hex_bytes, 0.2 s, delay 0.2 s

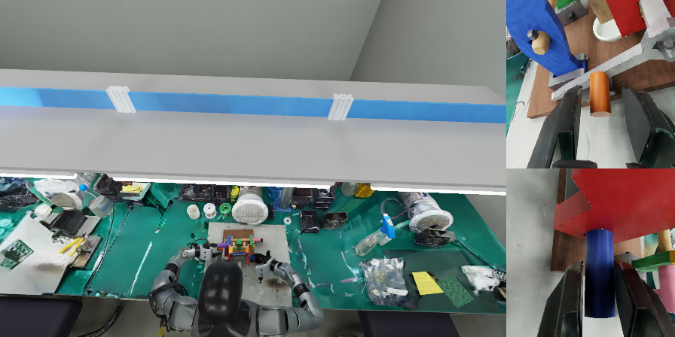R 35 1045 311, -73 49 47, -4 -72 69, 19. L -147 1057 350, 87 44 23, -2 50 -86, 30. Camera 1090, 2 76 64, 100 -2 0

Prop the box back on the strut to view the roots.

8008008007FF80D7FECEF80A7FA7767FA7F98059F2
